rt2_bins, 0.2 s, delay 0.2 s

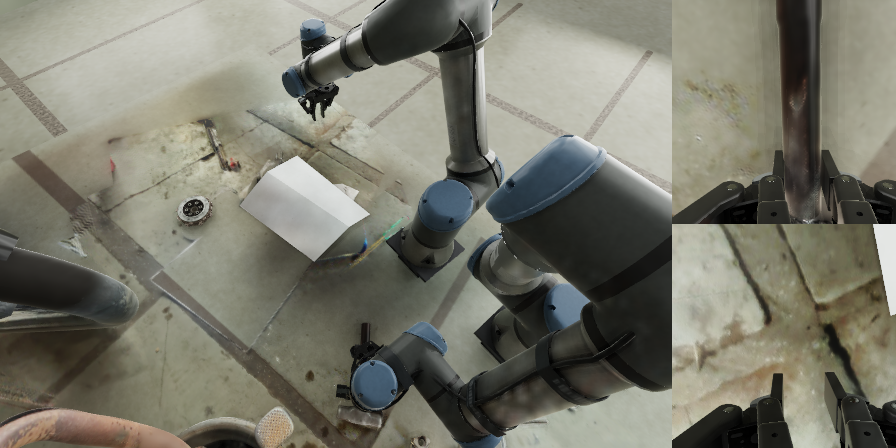R -60 -772 127, 0 0 -100, 98 -18 -1, 30. L 387 23 19, -1 0 -100, -72 69 1, 25. Camera 472 21 941, -32 -41 -86, -79 61 0

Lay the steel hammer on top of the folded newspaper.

0 128 128 128 128 128 128 167 128 128 134 128 128 128 255
